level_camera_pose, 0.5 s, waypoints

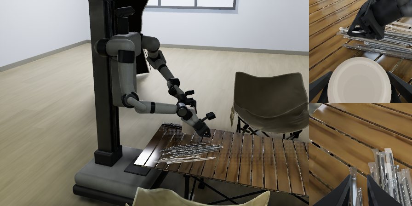R 310 815 1704, 66 70 28, 26 14 -96, 21. L 216 734 1830, 38 57 -73, -87 -5 -49, 74. Base. Camera 875, 0 34 94, 100 0 0
R577704676566570528526514404021 L554684708538557427413495451074 B500500500

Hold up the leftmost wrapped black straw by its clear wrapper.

R576708680562576522530503405022 L553684707538558428412499452067
